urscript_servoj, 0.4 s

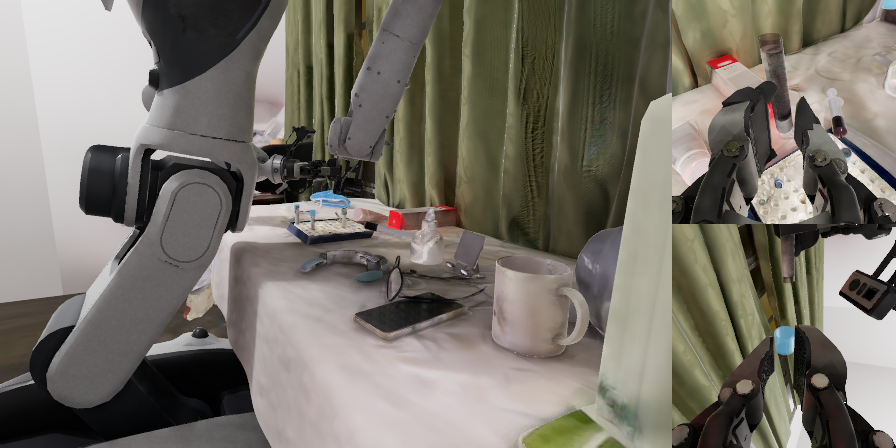R joints 6 -75 -72 -106 -174 -13 68, 293 42 235, 31 95 -8, -94 32 14, 13. L joints 108 -60 -62 -93 79 -6 36, 306 119 166, 80 -60 0, -60 -80 1, 12. Camera -143 -942 259, 38 90 -21, 92 -39 0
servoj([0.0985, -1.3137, -1.2521, -1.8468, -3.0407, -0.2193, 1.1943]) # right
rq_move(227) # right
servoj([1.8795, -1.0476, -1.0869, -1.6179, 1.3857, -0.1034, 0.6342]) # left
rq_move(230) # left

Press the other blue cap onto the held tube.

servoj([0.0406, -1.4265, -1.2649, -1.7459, -3.0194, -0.3232, 1.2942]) # right
rq_move(255) # right
rq_move(255) # left
